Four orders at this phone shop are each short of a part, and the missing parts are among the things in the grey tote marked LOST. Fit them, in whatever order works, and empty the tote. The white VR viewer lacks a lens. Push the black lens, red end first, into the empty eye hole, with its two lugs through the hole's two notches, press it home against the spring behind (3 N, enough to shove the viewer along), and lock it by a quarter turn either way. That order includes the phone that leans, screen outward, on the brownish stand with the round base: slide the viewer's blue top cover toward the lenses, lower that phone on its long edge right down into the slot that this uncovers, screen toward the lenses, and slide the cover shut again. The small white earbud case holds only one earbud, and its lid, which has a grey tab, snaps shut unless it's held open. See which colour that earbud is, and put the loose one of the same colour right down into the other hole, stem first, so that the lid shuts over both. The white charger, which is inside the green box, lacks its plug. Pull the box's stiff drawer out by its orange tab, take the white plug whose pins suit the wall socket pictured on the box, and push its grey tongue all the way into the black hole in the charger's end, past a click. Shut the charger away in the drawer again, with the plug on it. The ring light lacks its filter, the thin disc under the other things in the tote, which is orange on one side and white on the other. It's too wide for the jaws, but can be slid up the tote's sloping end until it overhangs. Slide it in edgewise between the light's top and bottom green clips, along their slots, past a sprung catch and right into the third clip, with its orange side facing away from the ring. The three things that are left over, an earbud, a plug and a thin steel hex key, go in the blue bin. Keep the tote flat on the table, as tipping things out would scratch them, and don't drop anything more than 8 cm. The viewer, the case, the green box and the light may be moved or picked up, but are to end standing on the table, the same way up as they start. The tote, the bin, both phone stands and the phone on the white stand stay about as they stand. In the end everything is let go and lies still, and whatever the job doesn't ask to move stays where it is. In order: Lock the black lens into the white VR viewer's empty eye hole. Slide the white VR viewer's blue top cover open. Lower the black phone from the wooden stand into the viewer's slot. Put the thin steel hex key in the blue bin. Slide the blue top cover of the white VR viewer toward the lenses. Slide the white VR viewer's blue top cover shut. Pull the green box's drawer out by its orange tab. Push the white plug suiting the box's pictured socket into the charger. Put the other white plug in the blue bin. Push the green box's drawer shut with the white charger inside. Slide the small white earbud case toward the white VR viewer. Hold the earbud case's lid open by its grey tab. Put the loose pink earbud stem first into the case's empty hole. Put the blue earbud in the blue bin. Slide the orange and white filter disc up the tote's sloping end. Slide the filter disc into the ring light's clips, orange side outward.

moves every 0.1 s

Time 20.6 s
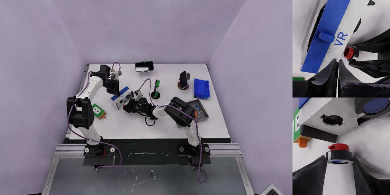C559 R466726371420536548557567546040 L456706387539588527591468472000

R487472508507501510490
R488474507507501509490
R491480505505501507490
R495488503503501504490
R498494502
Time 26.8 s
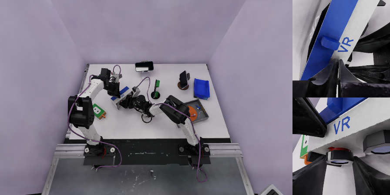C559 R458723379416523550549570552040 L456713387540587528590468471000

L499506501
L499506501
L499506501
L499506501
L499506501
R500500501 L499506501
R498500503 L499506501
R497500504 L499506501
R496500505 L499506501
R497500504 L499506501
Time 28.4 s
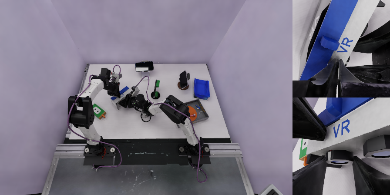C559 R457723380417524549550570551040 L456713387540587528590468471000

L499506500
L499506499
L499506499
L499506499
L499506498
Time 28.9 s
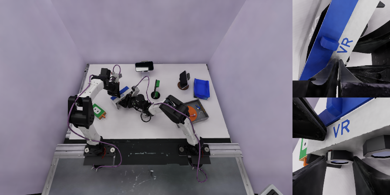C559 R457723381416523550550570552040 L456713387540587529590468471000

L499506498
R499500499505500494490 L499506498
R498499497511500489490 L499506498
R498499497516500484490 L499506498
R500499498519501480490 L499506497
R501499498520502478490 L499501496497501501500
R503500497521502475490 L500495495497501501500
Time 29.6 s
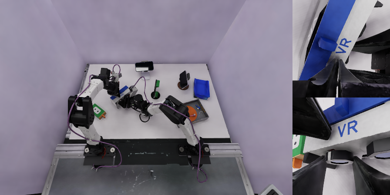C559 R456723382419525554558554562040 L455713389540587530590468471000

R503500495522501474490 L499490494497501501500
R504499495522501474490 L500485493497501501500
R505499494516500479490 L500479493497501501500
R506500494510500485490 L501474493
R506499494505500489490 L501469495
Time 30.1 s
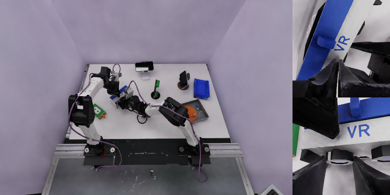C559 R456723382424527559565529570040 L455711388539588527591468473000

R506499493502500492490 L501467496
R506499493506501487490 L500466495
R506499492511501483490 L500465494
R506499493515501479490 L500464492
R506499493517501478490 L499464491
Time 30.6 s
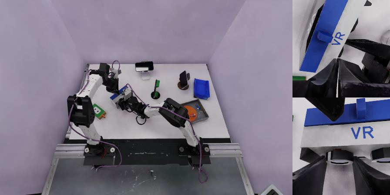C559 R456723382428529563568512572040 L455704389539588526591468473000

R506499493518500477490 L498462491
R506499493518500477490 L498461491
R505499494519500476490 L498464491502499501514
R505499494519500476490 L499468491502496502506
R504499495519500477490 L499476493502489504507
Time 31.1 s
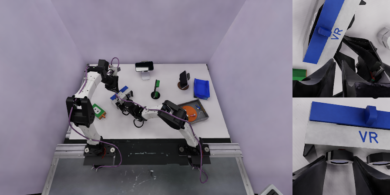C559 R457723381435530570567479571040 L454698388537589526592470475006

R503499496519501478490 L500479496504483506500
R503500498520501478490 L501480499506477507507
R501500499520501479490 L503481501508474508506
R501500500521501479490 L502482503509472508510
R501500499521501480490 L500482506510471508506
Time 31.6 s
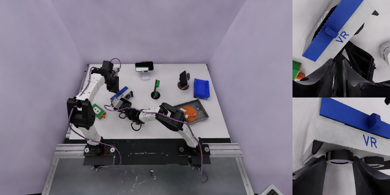C559 R457723380442529576557448564040 L454700388519593532598481498013

R501499499521501480490 L498483508510470508510
R500499499521501481490 L497483508511470509506
R504498495515501486490 L497483508511469509509
R508498492510501491490 L497484506511471508505
R508498492505501496490 L496484504509476506500
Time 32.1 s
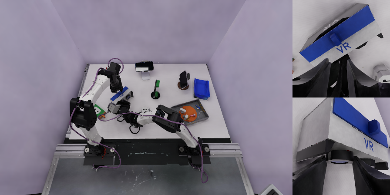C559 R457723379446525580545428553040 L455701391496592540596492527025

R507499493503501498490 L495486505508476507505
R506498494 L495489506508474508505
R505498494 L497491506507472509506
R505499494 L497491506507471510500
R505499494 L495488505508470510500
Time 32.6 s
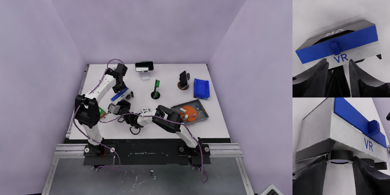C559 R458723379446523581545427551040 L456703393476589540585499552031

R505498495 L493487504508469511500
R504498496 L492484500507476509500
R502498498 L492482498505484506500
R501498499 L491481494504491504500
L492479495504495503500
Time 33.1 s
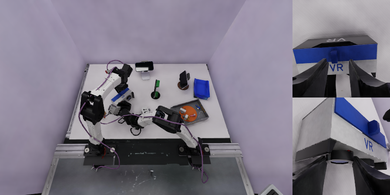C559 R459723378447523581545426550040 L456705395463585536573503569031

L494480496504496503500
L494480496504497503500
L496482497503498502500
L498485497503500501500
L499487498
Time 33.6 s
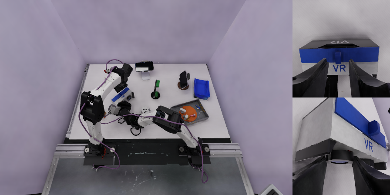C559 R459723378447524581544426551040 L454702394459584536570504571031

L500490498
L500493499
L501498500
hold
L501503500
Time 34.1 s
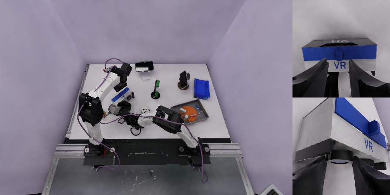C559 R459723378447524581544426551040 L454699394459583538571502571031

L501503500
L501503501
L501503501
L501503501
L501503501
L501503500
L501503501
L501514498499497500495
L502525495499494500495
R499499500500500501514 L502531495499494500495
R499499500500500501514 L501532497500494500500
R509495489500500501514 L500525502501495500500
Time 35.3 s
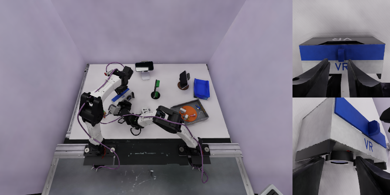C559 R459722378447524581544426551052 L455706391458584535569503572026

R518491479 L499522504502496500500
R518493479 L499517504501497500500
R524489483501502503500 L499514502
R530490491501504505500 L499510502
R543493494500505505500 L498510501
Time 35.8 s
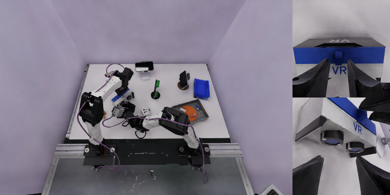C559 R468718371447524581546427551053 L455708392459583537568501573026

R534493497500505505500 L498510500
R532489497501504507500 L498510500
R535489497501505507500 L497509500
R545491496500506506500 L498507500
R536493499500505505500 L498503500
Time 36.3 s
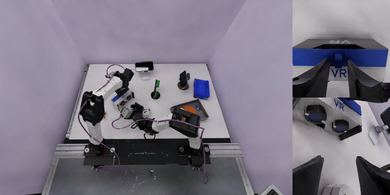C559 R482712367448520583552431549053 L455710392458584535567503574026

R536491501500506507500
R538493501500506507500
R547496498499507506500
R538497500499506505500
R537495500500506507495
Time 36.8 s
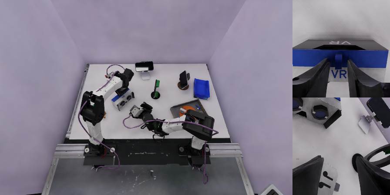C559 R495705366451515586562436546052 L455711392457583535567503575026

R538497500500506507495
R547499498499507506500
R537499500499506505500
R537497500499506507500
R538500499498506507500
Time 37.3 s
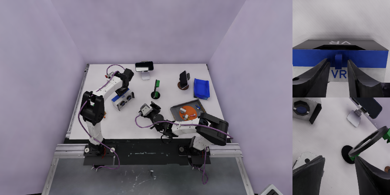C559 R509700364455510589571444542048 L455711392457583535567503575026

R547503497497507506500
R537503499498506505500
R537505499497507504495
R539512500496507503495
R548514499495508504500
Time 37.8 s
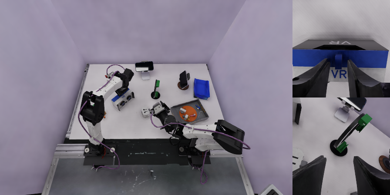C559 R524694364461502592582455536044 L455711392457583535567503575026

R539514500495507502500
R537516502495507503500
R537520504494507503500
R544524505493508504500
R544523510493507507494
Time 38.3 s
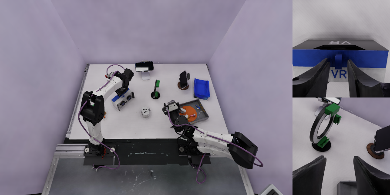C559 R542690365475496597593470523043 L455711392457583535567503575026

R539523514493506509494
R533529515491504507500
R527532519491502507500
R523533522491501508500
R523532526492501510500
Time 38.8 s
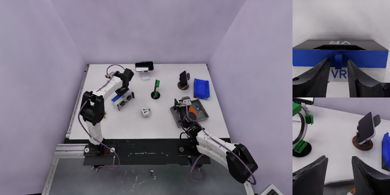C559 R560693374491496599599486509039 L455711392457583535567503575026

R511526519494498507500
R509522520496497508500
R510517523499498509500
R518516531500500511500
R514514526499500509500
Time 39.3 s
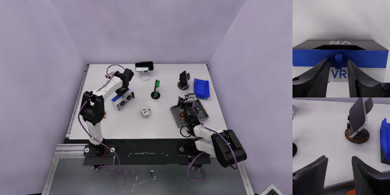C559 R570703383498504600600497502039 L455711392457583535567503575026

R510507528502498509500
R509496533506498510500
R515502538505500509500
R513507530502500507500
R509504525503498506500
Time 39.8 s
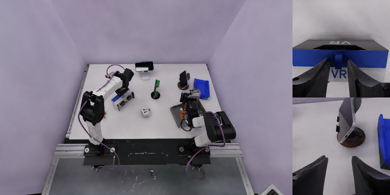C559 R577706394502503600600508497039 L455711392457583535567503575026

R506503522503498505500
R508507522502498504500
R506511519500498503500
R505511515
R504510513500498502500
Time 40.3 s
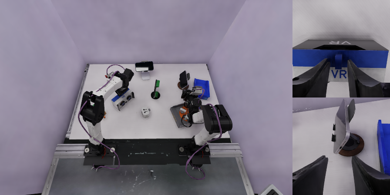C559 R580706400504501600599513496039 L455711392457583535567503575026

R503511511
R503512511499499501500
R504512510
R504512510498499501500
R504512508
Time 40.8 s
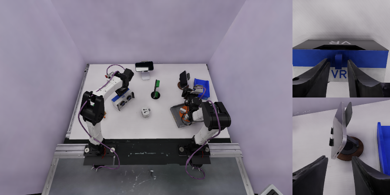C559 R582706404505500600599515495039 L455711392457583535567503575026

R502512506
R500513503498498499500
R500514502497498499500
R500514502497498499500
R500514502497498499500
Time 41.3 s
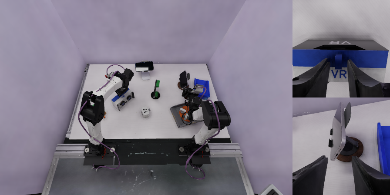C559 R582707404504501600599516496039 L455711392457583535567503575026

R500512502
R499506501
hold
R500496501
R500497501
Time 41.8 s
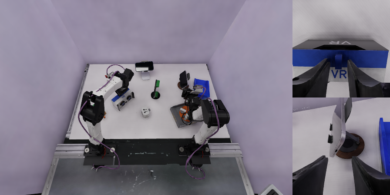C559 R582710405503502600599516497039 L455711392457583535567503575026

hold
hold
hold
hold
R501501503501500506500 L500500500500500500486
R502502507502500513500 L500500500500500500486
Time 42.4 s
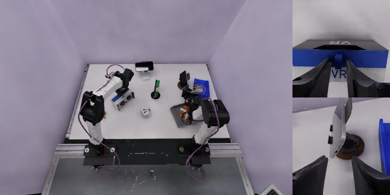C559 R582709405503502600599517497039 L455711392457583535567503575018

R502502511503500520495 L500500500500500500477
R500503513503500524495 L500500500500500500486
R498501513503500526495 L505500495500500500490
R497499513504499526500 L511501490500500500490
R498499514503499521500 L514501486500500500490
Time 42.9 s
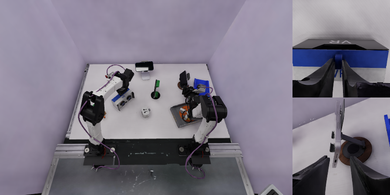C559 R583711410504499600592540496033 L456711391457583535567503575010

R499499514502499516500 L516501484
R498499512501499511500 L515502486
R498500508501499507500 L509502490
R499504506499499505500 L507502492
R499506506498499504500 L507502492
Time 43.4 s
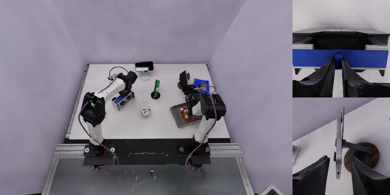C559 R583709415504497600587549498033 L460711388458583536567503574010

R499505508498500503500 L508502491
R499506509498500503500 L509502490
R499509509497500503500 L509502490
R499512505496500503500 L507502493
R499512502495500502500 L504502495
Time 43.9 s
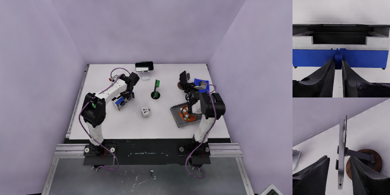C559 R583707418504494600587549499033 L462710386457583536567502574010

R499513500495500502500 L503502496
R499513500495500502500 L502502497
R499512500495500502500 L502502497
R499512500495500502500 L502502497
R499511500495500502500 L502502497
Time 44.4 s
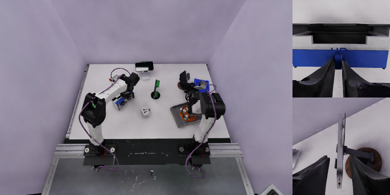C559 R583708418504496600587550498033 L463710385457583536567502574010

R499509500497500502500 L502502497
R499506500 L501502498
R499502500 L500502499
L500502499
R499496500 L500502499
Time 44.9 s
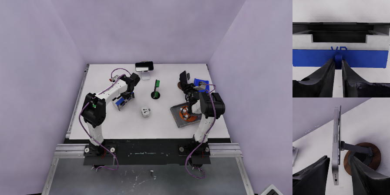C559 R583711418504499600586551497033 L463710385457583536567502574010

R499496500 L500502499
R500497500 L500502499
R500497500 L500502499
R500497500 L500502499
R500497500
R500497500 L500502499
R500497500
R497496499 L500502499499500500514
R494495497501499499500
R495495497 L500502499499500500514
R496495497 L501499503
R497495497 L501499503
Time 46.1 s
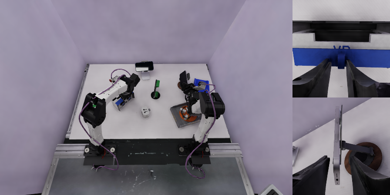C559 R582711418504499600586551497033 L463711384457583535566504575023

R498495497 L501499503
R498495497 L501499503
R498495498 L501484503501501500506
R499497498 L502469503501501500506
L502468503501501500505
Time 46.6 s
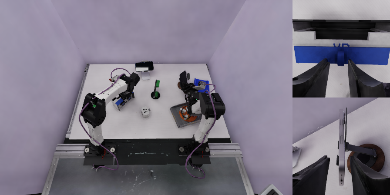C559 R581709417503498600586551499033 L463708385458584535567502575028

R501502499499501500487 L502470501502508499500
R501502499499501500487 L501480494501514500500
R501501500499501500481 L503482491502521499500
R501501500499500500489 L506478492505526497500
R500501500499500500483 L509476497507529495500
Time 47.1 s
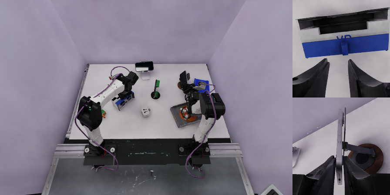C559 R582709417504498600586551498010 L463704381465585539577503563028

R500502500499500500489 L511478500508530495500
R503496500499500500491 L513482502508531495500
R506489500499500500491 L514484502508531495500
R498477499500500500491 L514484502509530495500
R487466499501499500491 L514482503509530494500
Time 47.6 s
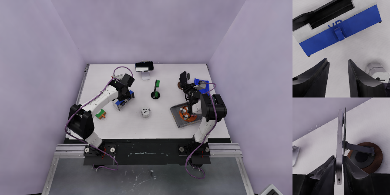C559 R582708417504502600586550496010 L467702377486586549594496534028

R486466500503498500491 L512482505509523495500
R483461497503496500491 L510483507509521495500
R484460494503493500491 L509484507509520496500
R484459492502492500491 L507486505508520496500
R480452490503489499491 L508484505509520495505
